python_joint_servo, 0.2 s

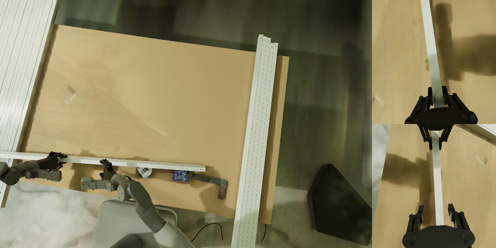R joints 23 18 -49 -99 -26 29 51, 385 109 100, 27 66 -70, 90 8 42, 51. L joints -15 77 45 -100 -8 -3 -34, 396 291 62, 39 -47 -79, -90 -2 -43, 19. Camera 360 -260 1466, 20 4 -98, 18 -98 0
right.servo_j([0.405, 0.320, -0.860, -1.730, -0.458, 0.498, 0.889])
right.gripper.move(0.051)
left.servo_j([-0.263, 1.336, 0.791, -1.750, -0.133, -0.052, -0.601])
left.gripper.move(0.019)

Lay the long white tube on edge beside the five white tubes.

right.servo_j([0.408, 0.319, -0.861, -1.728, -0.459, 0.497, 0.892])
left.servo_j([-0.262, 1.333, 0.796, -1.748, -0.130, -0.049, -0.608])
left.gripper.move(0.000)
